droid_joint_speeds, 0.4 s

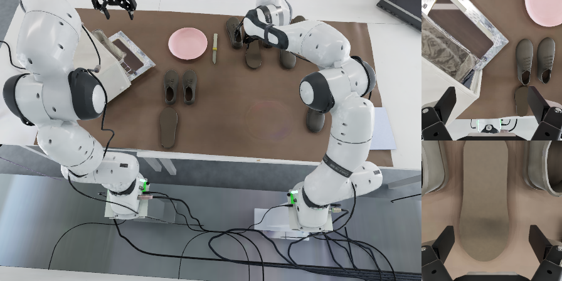R joints 16 37 6 -78 -5 116 19, 679 -152 62, 0 -2 -100, 9 -100 2, 88. L joints -4 2 1 -90 -2 89 1, 555 409 332, -8 -3 -100, 0 -100 3, 88. Camera -180 20 1085, 33 2 -94, 6 -100 0

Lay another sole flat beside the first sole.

[0.00, 0.01, -0.01, 0.02, -0.01, -0.02, 0.01, 0.00, 0.00, 0.00, 0.00, 0.00, 0.00, 0.00, 0.00, 0.00]
